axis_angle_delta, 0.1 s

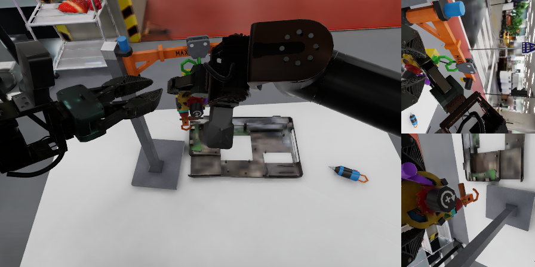R 603 46 346, 52 34 -78, -12 94 33, 80. L 516 112 460, 64 -71 -29, -74 -67 1, 29. Camera 144 -2 845, 56 5 -82, 1 -100 -5

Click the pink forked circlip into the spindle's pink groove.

right position: 0.2 -0.8 -0.1; rotation: 0.88 0.07 0.47 0.2; gripper: 3.8
left rotation: -0.27 0.96 -0.03 0.1; gripper: 3.0
